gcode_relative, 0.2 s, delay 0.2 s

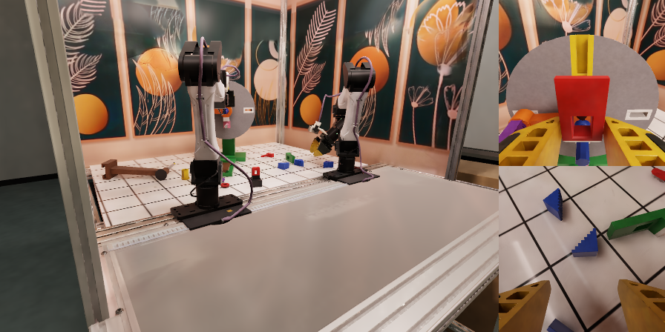R 175 -304 64, 39 59 -71, 83 -55 0, 61. L 366 47 302, 82 -57 0, -57 -82 2, 34. Camera -667 608 328, 80 -54 -26, -55 -83 0

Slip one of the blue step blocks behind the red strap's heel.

T1 G91 G1 X0.0 Y0.0 Z0.0 A0.0 B0.0 C0.0 S62.1
T2 G91 G1 X4.1 Y-3.1 Z-0.4 A0.0 B0.0 C0.0 S23.4
